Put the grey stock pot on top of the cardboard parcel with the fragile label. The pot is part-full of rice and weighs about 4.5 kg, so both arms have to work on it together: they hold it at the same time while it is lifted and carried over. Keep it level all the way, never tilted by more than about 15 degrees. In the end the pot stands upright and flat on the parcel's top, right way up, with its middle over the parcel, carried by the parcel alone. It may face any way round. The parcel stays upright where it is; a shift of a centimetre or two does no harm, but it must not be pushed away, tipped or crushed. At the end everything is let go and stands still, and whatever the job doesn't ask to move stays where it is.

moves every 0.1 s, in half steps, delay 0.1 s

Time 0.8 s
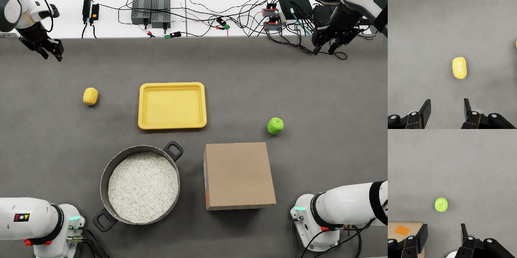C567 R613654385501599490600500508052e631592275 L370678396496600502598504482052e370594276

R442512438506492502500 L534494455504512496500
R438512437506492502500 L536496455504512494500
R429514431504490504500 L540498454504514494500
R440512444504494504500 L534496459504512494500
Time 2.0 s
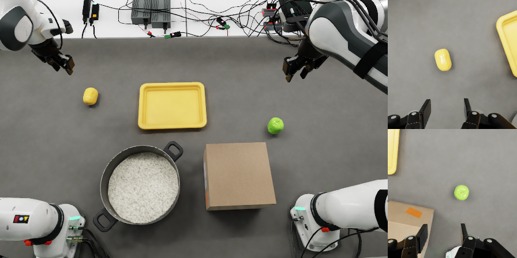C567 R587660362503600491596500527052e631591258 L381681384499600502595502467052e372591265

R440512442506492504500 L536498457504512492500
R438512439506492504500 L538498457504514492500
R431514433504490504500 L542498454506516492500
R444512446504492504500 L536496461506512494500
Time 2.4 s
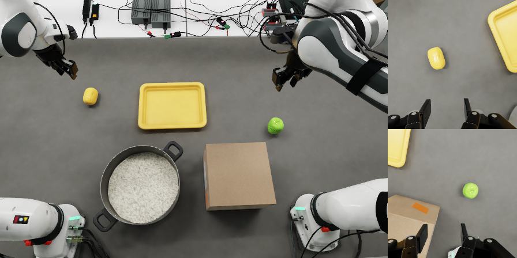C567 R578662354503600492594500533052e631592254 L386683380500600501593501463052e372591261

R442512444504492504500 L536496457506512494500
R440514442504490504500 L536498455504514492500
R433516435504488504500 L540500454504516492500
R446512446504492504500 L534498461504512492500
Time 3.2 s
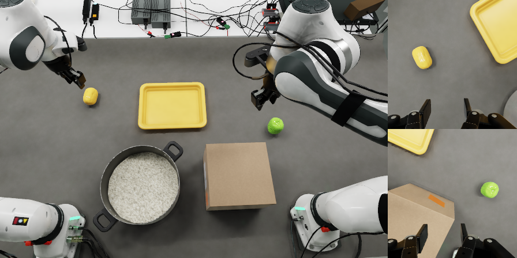C567 R559667338505600493588499548052e631592250 L394686371502600501588499453052e372591255

R444514444504492504500 L536496459506514492500
R442514442502490504500 L536498457506514492500
R435516435502488504500 L540500454504516492500
R446512448502492504500 L534498459504512492500
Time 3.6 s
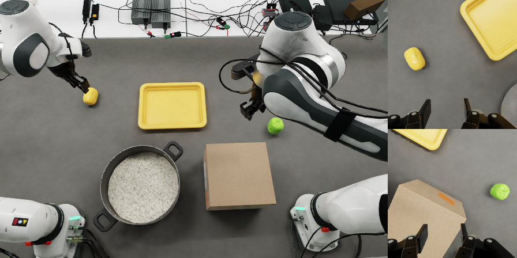C567 R552669332505600494585499553052e631593249 L398687368503600502586498448052e372591252

R442516448502490504500 L534498459504514492500
R438518447502488504500 L534498459506514492500
R428522441500486504500 L538500455506516492500
R440520452500490504500 L532498459506514492500
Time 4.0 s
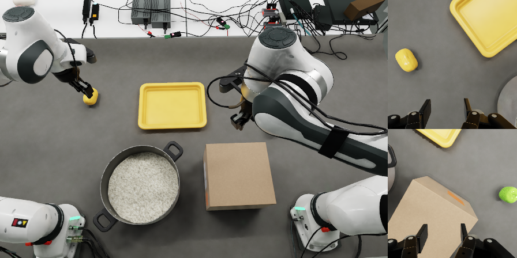C567 R544671324506600496580498560052e631593249 L402689364504600502583497444052e372591249

R436522449500490504500 L532498457506514492500
R432522447498488504500 L534498457506514492500
R424524441498486504500 L538500455506516490500
R436518451498490502500 L532498461506514492500
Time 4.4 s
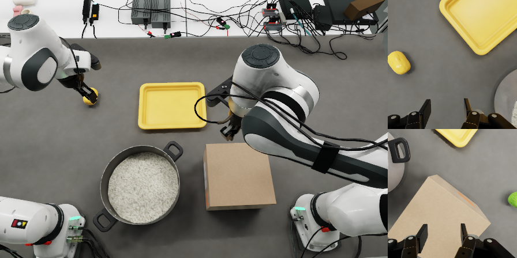C567 R536674317506600497575498566052e629593250 L406690360505600502579497439052e372591247

R432518451498490502500 L532498459506514492500
R428516449498488502500 L532500457506516492500
R418518445498484502500 L538502455506518490500
R432512457498488502500 L532498461506514492500
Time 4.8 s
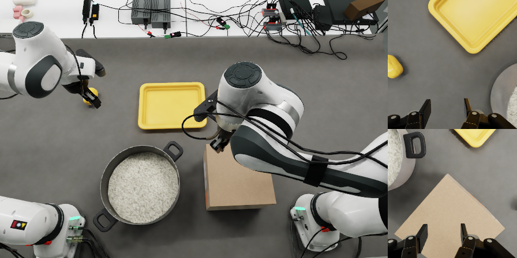C567 R528678309506600497570498572052e627592252 L410692356507600502575496434052e371591244

R430514455498488502500 L532498461506514492500
R428516457500486502500 L532500459506516492500
R420518451500482500500 L536502455506518490500
R435514463502486500500 L530500461506514490500
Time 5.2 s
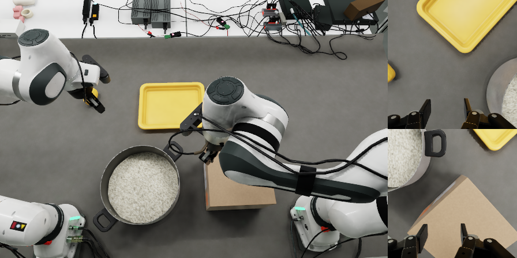C567 R519681301505600496564500577052e624592256 L414694352508600502570496429052e370591242

R434516461502486498500 L530500459506514492500
R429518463502484498500 L530500459506516492500
R420522455502482498500 L536502455506518490500
R431518463502486500500 L530498463506514490500
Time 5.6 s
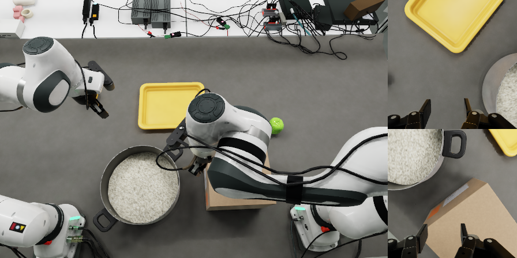C567 R510684292507600497555499583052e618593261 L419697347510600502565495424052e370592240

R430520461500484500500 L530500461506516490500
R428522461502482500500 L530500461506518492500
R420524455502480500500 L534504455506520490500
R432518461502484500500 L530500463506516492500
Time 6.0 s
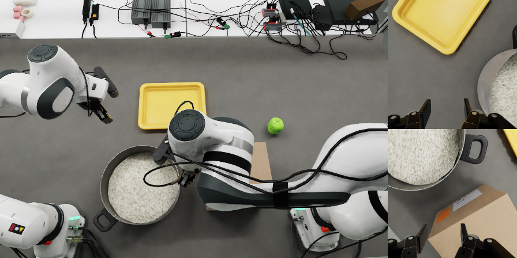C567 R503687287508600498548498588052e613594267 L422698344511599501559495420052e369592239

R428520457500484500500 L530502461506516492500
R424522457500482500500 L530502461508516490500
R416526451500480500500 L534504457508520490500
R430520459500484500500 L526500463506516490500
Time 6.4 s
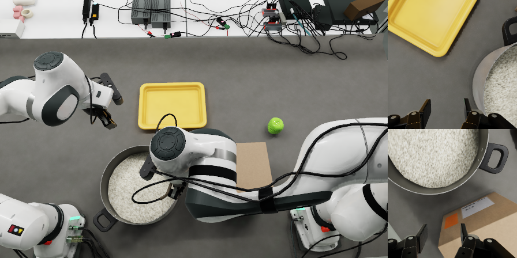C567 R494691280508600499539498592052e606596273 L427701340513599502553495416052e368592238

R428524457500482500500 L526502461506516490500
R428526457500480500500 L528502461506518490500
R422528449500478498500 L532506457508520490500
R436522457500484498500 L528502463508516490500
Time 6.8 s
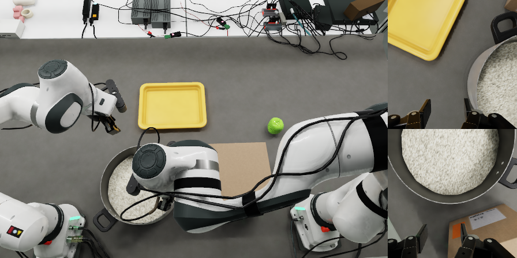C567 R485696273508600499528498596052e597601279 L430703336514599501546494412052e367592237

R434524455500482496500 L528504463508518490500
R432526457500480496500 L528504461508520490500
R426530453500476496500 L530508459508522490500
R439524464500480498500 L523504465506518490500
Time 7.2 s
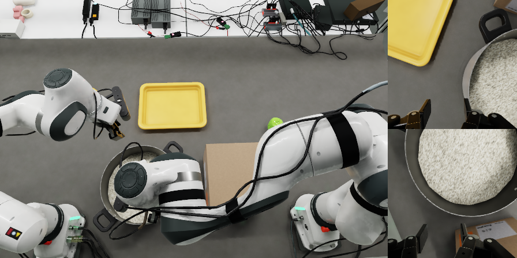C567 R477700265509600500518499598052e588607281 L434706332516599502538495408052e366592237

R437528463500478496500 L525506465508518490500
R435532465500474496500 L525506465508520490500
R431532463500470496500 L528508463508522490500
R439528468500474496500 L523506465506518490500
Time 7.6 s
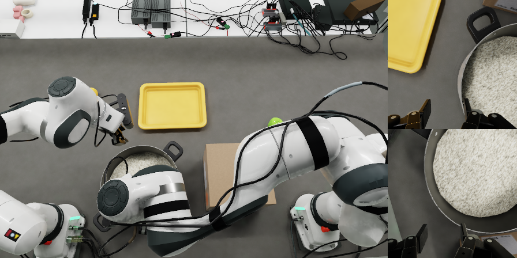C567 R469705258510600500507499600052e578615282 L438709329518598502530497405052e366592237

R445526472500476496500 L521506469506518490500
R453522478500478498500 L519504473506516492500
R457518484500480498500 L517502477506514492500
R462514488502482498500 L517502479506512492500
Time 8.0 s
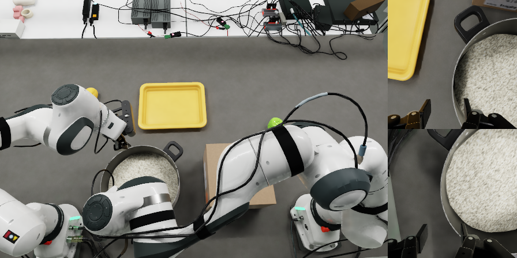C567 R462710253511599500496501600052e570623280 L441712325520598502522498402052e365592237

R468510493502484498500 L515500481504512492500
R472508493502488498500 L513500482504510492500
R476506495502488498500 L513498484504508492500
R478504497504490498500 L513498486504508492500
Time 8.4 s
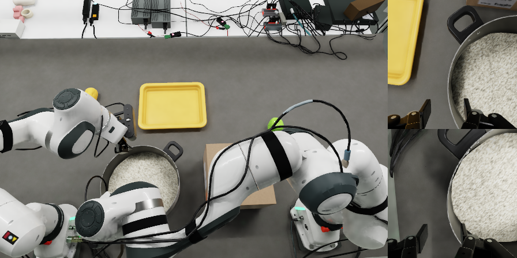C567 R459712250512599500491501600052e567627278 L442713324521598503518499402052e364592237

R478504497504488500500 L513498486504508492500
R478504497504490500500 L513498486504508492500
R484502501502492500500 L510498488502506494500
R488500506502494498500 L508496490502504494500
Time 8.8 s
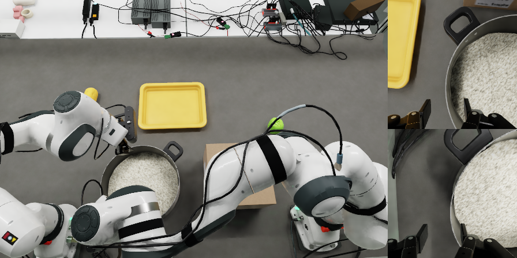C567 R458714249512599500488501599052e565629277 L442713323522598503516500401052e364592238

R492498508504494498500 L506494492502504494500
R492496510504496498500 L506494492502504494500
R492496508 L506494492502504494500
R494496506 L506494492502502494500
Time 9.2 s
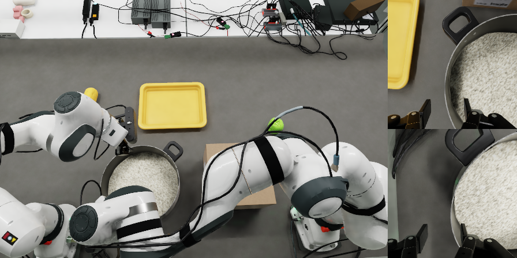C567 R457714249513599500487501599052e564630277 L443713323522597503515500401052e364592238

R494496504 L504494494
R496498502 L500494494
L498494496
L498492498
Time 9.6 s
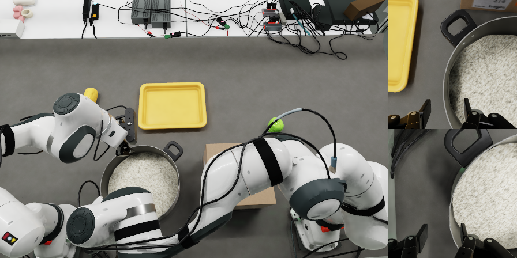C567 R456713250513599502486500599052e564631276 L444714322524597503515500401052e364592237

L496492498
L498494498
hold
hold
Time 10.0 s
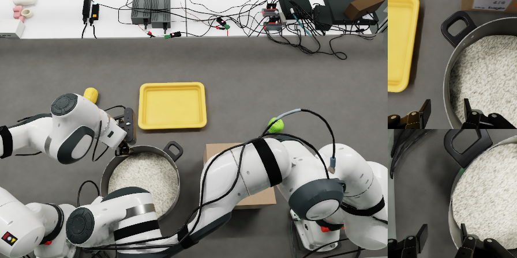C567 R456713250513599502486500599052e563631276 L443712322524597504515501401052e363593236

hold
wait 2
R502528506 L504532506
R502558510 L510560510
R499582514 L513584517
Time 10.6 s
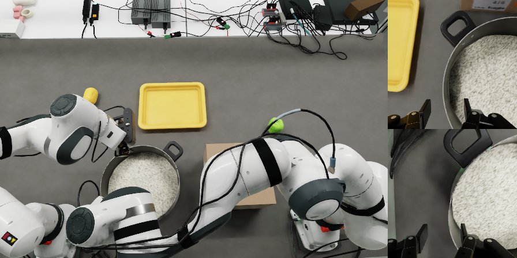C567 R456715250513599502486500599052e563632276 L443713322525597505515501401052e364593237

R498580510 L515586519
R500576506 L519588519
R502562502 L521580519
R504550500 L523570517
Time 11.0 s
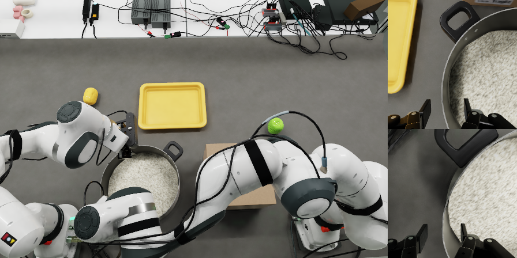C567 R456727252514599502486500599052e561635277 L444723323525597505515501401052e368591244

R506542500 L523562517
R506534500 L523552515
R506530502 L521544517
R504526502 L521538517
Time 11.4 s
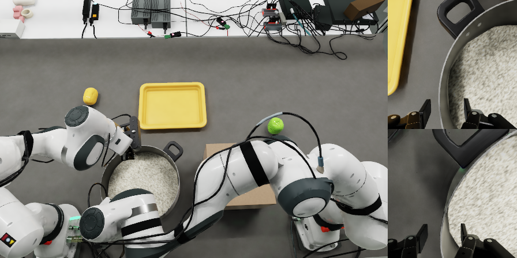C567 R457732252514599503485500599052e561636278 L445730323524597505515501401052e373591251

R504526502 L521536517
R504526502 L521536517
R504526500 L521538517
R504522500 L519534517
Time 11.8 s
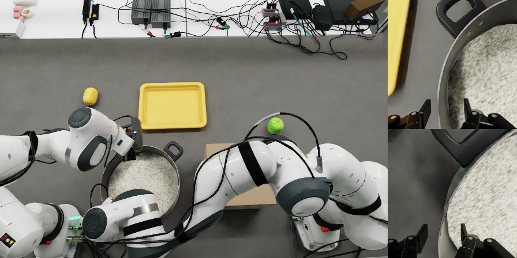C567 R457735252514599503485500599052e561637278 L446732323525597505515501401052e375591253

R502516500 L517530515
R502510500 L515524515
R502508500 L515520515
R502506500 L515518515
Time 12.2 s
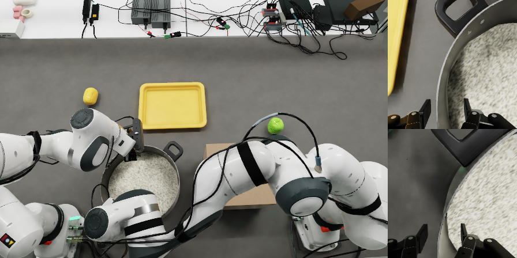C567 R457736252514599503485500599052e560637278 L446733323524597504515501401052e376591255

R502506500 L513518515
R504506500 L512520512
R506502500 L508520508
R506496500 L504516504
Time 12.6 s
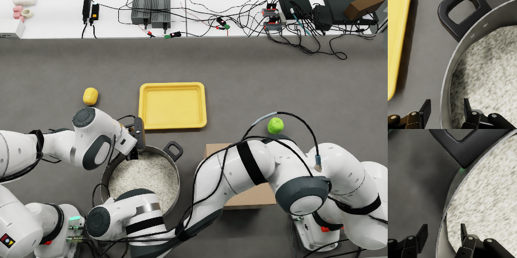C567 R457738252513599502485500599052e561637279 L447735325525597504515501401052e378591257

R504492498 L502508500
R504490498
R502492498 L498494498
R502496500 L496492498
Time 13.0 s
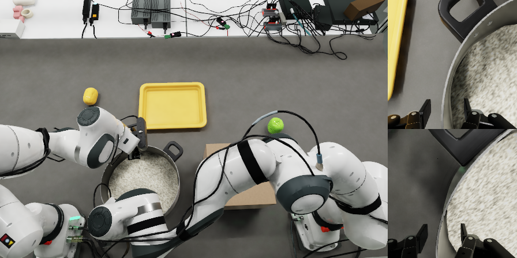C567 R458736252512599502486500599052e561636279 L448737325524597503515500401052e380591260

L496492496
L496492496
L496492496
L496492496
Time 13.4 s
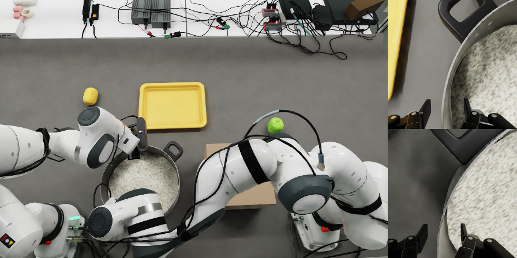C567 R458736252513599502486500599052e561636279 L448737325524597503515500401052e380591260

L496492496
L496492496
L494494496
L494496496
L494500494
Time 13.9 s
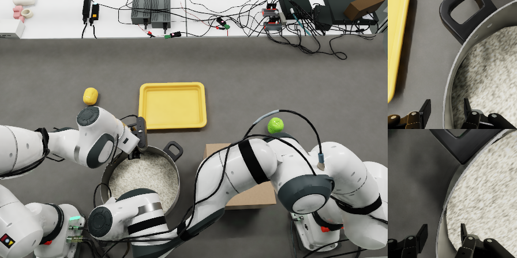C567 R458736252513599502486500599052e561636279 L448736326524597504515500401052e379591259

L494500494
L496502496
hold
hold
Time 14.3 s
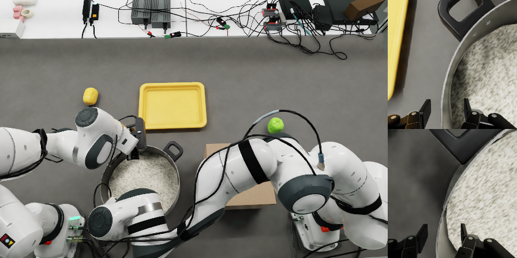C567 R458736252513599502486500599052e561636279 L447736325524597504515501401052e379591259

hold
hold
R498502498500498500460 L502500500498500500460
R498502498500498500460 L502500500498500500460
R498500500500500500460 L502500502498500500460
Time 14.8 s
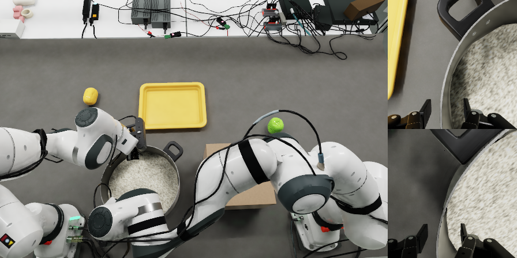C567 R458737252513599502486500599036e561636279 L447736325524597504515500401034e379591259

R498500500500500500464 L504498502500500500466
R498498500500500500479 L504498504500500500482
R498498500500500500489 L504498502500500500489
R498498500500500500492 L504500502500502500492
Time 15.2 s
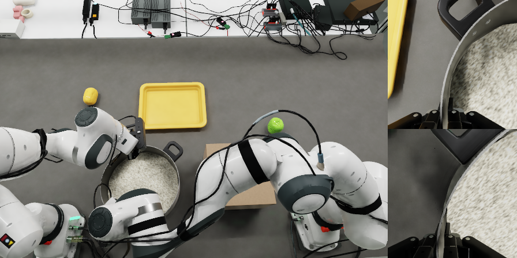C567 R458737252513599502486500599009e561636279 L447736325524597504515500401009e379591259

R498498500500500500492 L504500502500502500491
R498498500500500500492 L504500502500502500491
L504500502
L504500502
L504500502
L504500502
L504500502
L504500502
L504500502
L504500502
L504500502
L504500502
L504500502
L504500502
R496484500 L506490502
R494470500500500502492 L508480504502500498491
R494452500 L510468506
R492432500500500504492 L512454508504500496491
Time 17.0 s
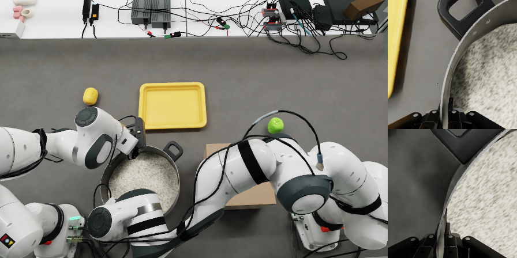C567 R458737252513599502486500599009e561636279 L447736325524597503515500401009e379591259

R490416500 L514440511
R490400500 L516426511506500496491
R490380500500500506492 L516406513506500494491
R490362504500500506492 L517388517508500494491
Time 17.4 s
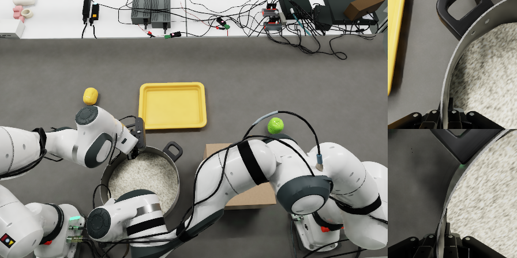C567 R458735251514599502486500599009e561636279 L446735323523597500513497401009e377591257

R494346508502498506492 L519364521510498492491
R498358512504498506492 L521374525512496492491
R499350514504498506492 L521364525514494493491
R504342512504496506492 L523354525514492493491
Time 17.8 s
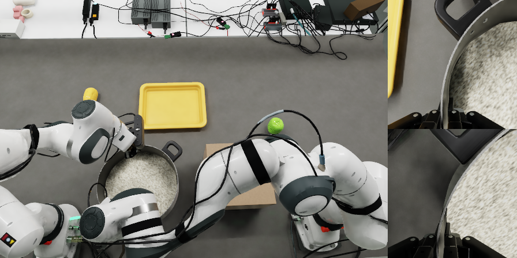C567 R457727251514599501487501599009e562635278 L446728323523597499511496401009e373591252

R504358512502496506492 L521372523512492494491
R506346512502496508492 L523360523512492494491
R510338512502496508492 L527350525514492495491
R509356514502496508492 L525368525514492495491
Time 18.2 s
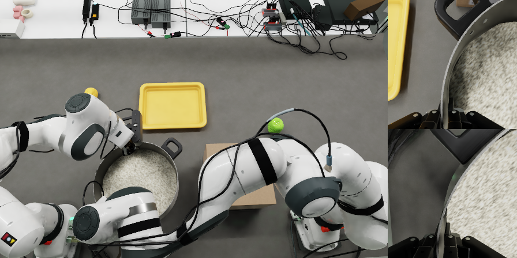C567 R457718250513599501488501599009e563632277 L447718323523597498511496401009e369591245

R513346515502496506492 L529356527514490495491
R519342515502496506492 L533350527514490495491
R517358515502496508492 L531368527514490495491
R521350517502496508492 L535358527514490495491
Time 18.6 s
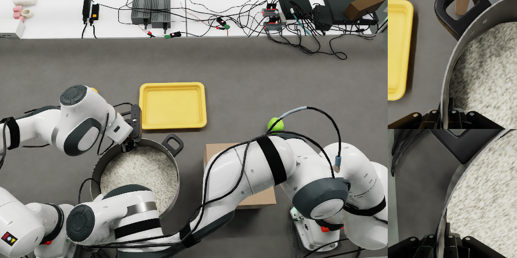C567 R459707250514599501488500599009e566628276 L449707323524597499510496401009e365592240

R531346517502494508492 L541352528514490495491
R527362517502494508492 L537368528514490495491
R533356519502494508492 L543360528514490495491
R543354520502494508492 L551356528514490495491
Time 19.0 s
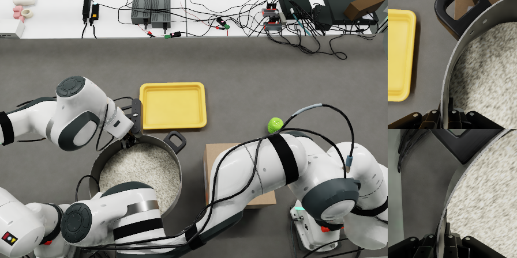C567 R461699250514599501488500599009e568624276 L452699323524597498510496401009e364592237

R553350520502494508492 L561350528514488495491
R547368522502494508492 L553368528514488495491
R559372522504494508492 L563370531514488493491
R567378525506494510492 L569372531514488495491
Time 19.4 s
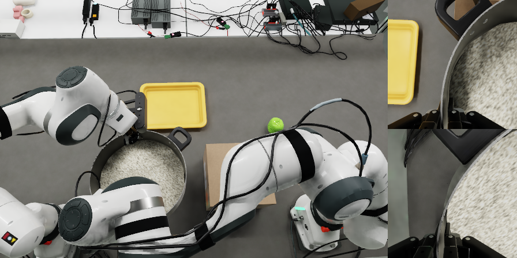C567 R465689250514599500488502599009e573619276 L457690323524597499510497401009e364593237

R579382525506494510492 L581376531512488494491
R589384528506496510492 L593378534512490494491
R595394530506498510492 L603386536510490494491
R599406534506498510492 L608396540510492494491
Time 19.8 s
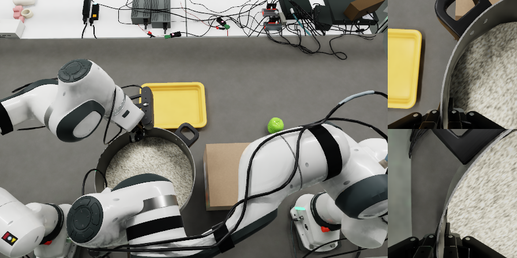C567 R474681250514599500486502599009e581611276 L464682322524597500511498401009e366592238

R599420536506500510492 L612408543510492494491
R599430538508500510492 L614416543510492494491
R599438538508500510492 L614422543510492496491
R601444536508502510492 L616426543510492496491
